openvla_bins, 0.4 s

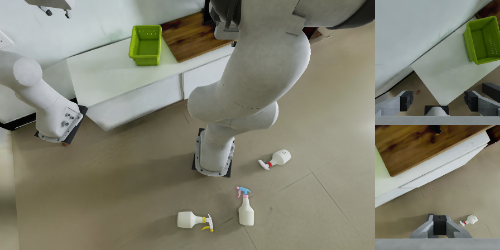R 215 -364 765, -2 40 92, 100 1 2, 0. L -551 -474 724, 0 40 92, 98 18 -8, 78. Camera 1217, 0 -41 -91

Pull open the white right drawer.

147 99 210 126 114 90 0 128 128 128 128 128 128 255
